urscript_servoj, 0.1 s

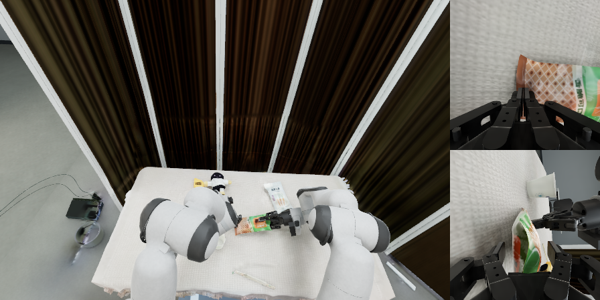R joints -13 42 0 -114 66 99 75, 499 -137 51, -11 95 -30, 10 32 94, 56. L joints -14 25 -11 -133 -54 163 -27, 483 12 32, 6 -37 -93, 16 -91 37, 1. Camera -45 60 1150, 70 3 -72, 6 -100 3
servoj([-0.2231, 0.7354, 0.0063, -1.9946, 1.1496, 1.7320, 1.3123]) # right
rq_move(87) # right
servoj([-0.2495, 0.4333, -0.1923, -2.3220, -0.9445, 2.8483, -0.4736]) # left
rq_move(251) # left

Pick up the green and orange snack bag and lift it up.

servoj([-0.2126, 0.7288, 0.0127, -2.0018, 1.1675, 1.7470, 1.3319]) # right
servoj([-0.2526, 0.4326, -0.1933, -2.3263, -0.9436, 2.8490, -0.4760]) # left
rq_move(255) # left
